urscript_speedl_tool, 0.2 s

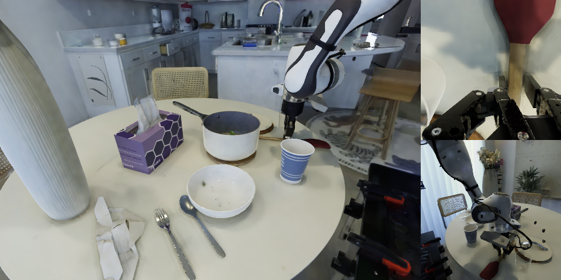R 295 418 733, 1 100 4, -26 5 -96, 25. Camera 435, -1 50 87, 100 2 0

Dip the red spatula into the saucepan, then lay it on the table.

speedl(in_tool([0.000, 0.000, 0.000, 0.00, 0.00, 0.01]), a=5)
rq_move(182)
